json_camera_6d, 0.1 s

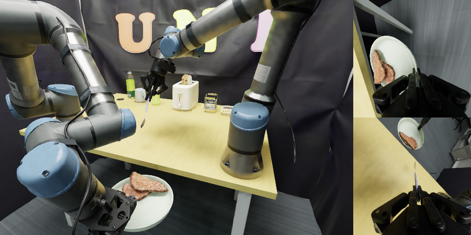R -126 -84 821, -37 93 4, -85 -32 -43, 10. L -157 292 494, 14 71 69, -37 68 -63, 8. Camera 427, 1 -92 -38
{"right": {"position": [-0.126, -0.084, 0.821], "rotation": [0.384, 0.192, -0.903, -0.847, -0.316, -0.427], "gripper": 0.010}, "left": {"position": [-0.157, 0.292, 0.494], "rotation": [0.918, 0.164, -0.360, -0.370, 0.681, -0.633], "gripper": 0.008}}

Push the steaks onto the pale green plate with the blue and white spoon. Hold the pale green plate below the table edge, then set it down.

{"right": {"position": [-0.103, -0.078, 0.836], "rotation": [0.147, 0.090, -0.985, -0.881, -0.440, -0.172], "gripper": 0.000}, "left": {"position": [-0.158, 0.249, 0.474], "rotation": [0.919, 0.160, -0.361, -0.368, 0.678, -0.636], "gripper": 0.000}}
